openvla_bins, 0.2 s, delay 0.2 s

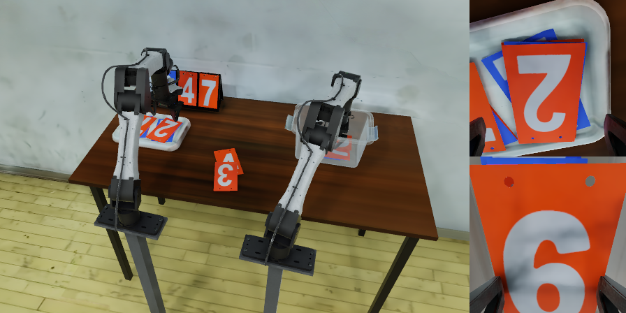R 361 -64 1367, 2 71 71, 23 -69 69, 74. L -267 -158 1447, 0 75 67, 90 29 -33, 97. Camera 943, 0 -74 -68

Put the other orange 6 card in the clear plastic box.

128 127 128 128 127 127 184 128 128 128 128 128 128 251
